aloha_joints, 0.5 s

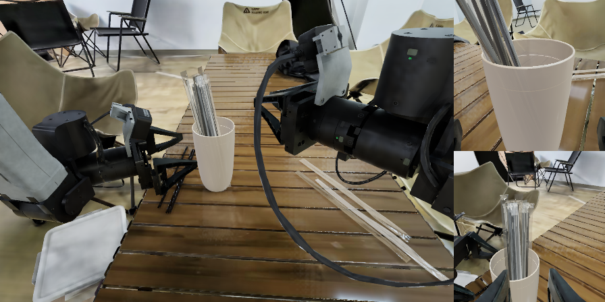R joints 40 86 40 41 -4 0, 339 -3 238, 71 70 -8, 71 -71 0, 29. L joints -2 113 30 76 57 6, 371 154 117, 51 -86 -6, -86 -51 -1, 98. Camera 10 16 387, 80 11 -59, 12 -99 -2
[-0.042, 1.964, 0.518, 1.334, 0.987, 0.100, 0.99, 0.703, 1.500, 0.706, 0.718, -0.078, -0.002, 0.30]

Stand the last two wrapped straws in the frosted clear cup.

[0.038, 1.882, 0.474, 1.214, 1.082, 0.143, 1.00, 0.688, 1.476, 0.708, 0.695, -0.108, -0.013, 0.29]
